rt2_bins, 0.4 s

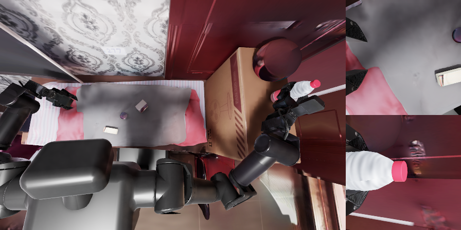R 372 -793 601, 68 -69 -24, -71 -71 0, 59. L 362 377 199, -4 -8 -100, -92 40 0, 49. Camera 146 -196 1165, 16 -8 -98, 2 -100 8

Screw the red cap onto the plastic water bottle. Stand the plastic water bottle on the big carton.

0 128 128 128 128 128 128 38 128 128 128 128 128 128 131
